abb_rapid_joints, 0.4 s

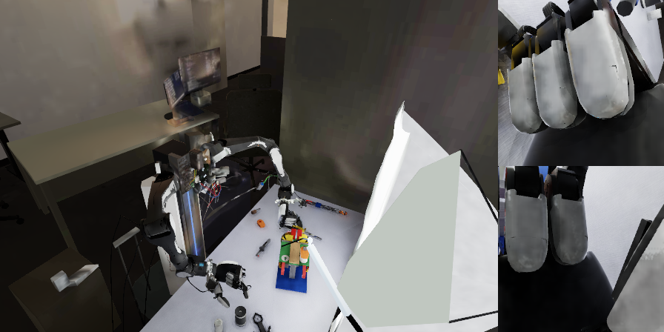R joints -77 -60 49 11 70 -166, 396 -270 95, 70 -41 -59, -49 -87 3, 62, tips 31 117 77, 34 30 83, 22 77 10, 38 76 -3, 52 74 -17. L joints 88 -74 94 30 -83 121, 418 283 12, 63 -3 -78, -6 -100 -1, 15, tips 33 -89 73, 34 -47 74, 21 -71 12, 35 -70 -1, 51 -70 -13. Camera 782 -809 1092, -45 72 -53, 85 53 0
T_ROB_R: MoveAbsJ [-76.8,-60.0,49.2,11.1,69.5,-165.9], vmax, fine, tool0;
T_ROB_R: g_MoveTo 61.5;
T_ROB_R: Set_thumb [31.2,117.2,77.0];
T_ROB_R: Set_index [34.2,30.4,83.0];
T_ROB_R: Set_middle [22.3,77.3,9.7];
T_ROB_R: Set_ring [38.2,75.7,-3.1];
T_ROB_R: Set_little [51.8,74.1,-17.4];
T_ROB_L: MoveAbsJ [88.5,-74.3,94.2,29.7,-83.4,121.0], vmax, fine, tool0;
T_ROB_L: g_MoveTo 15.3;
T_ROB_L: Set_thumb [32.8,-89.2,72.6];
T_ROB_L: Set_index [33.6,-47.0,74.0];
T_ROB_L: Set_middle [21.2,-70.9,11.7];
T_ROB_L: Set_ring [35.5,-69.9,-0.7];
T_ROB_L: Set_little [51.1,-69.6,-12.6];

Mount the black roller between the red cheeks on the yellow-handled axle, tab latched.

T_ROB_R: MoveAbsJ [-74.7,-61.6,48.4,16.5,69.0,-166.1], vmax, fine, tool0;
T_ROB_R: g_MoveTo 58.7;
T_ROB_R: Set_thumb [31.1,117.7,77.0];
T_ROB_R: Set_index [34.2,29.9,83.1];
T_ROB_R: Set_middle [22.3,77.3,9.8];
T_ROB_L: g_MoveTo 0.0;
T_ROB_L: Set_ring [35.5,-69.9,-0.6];
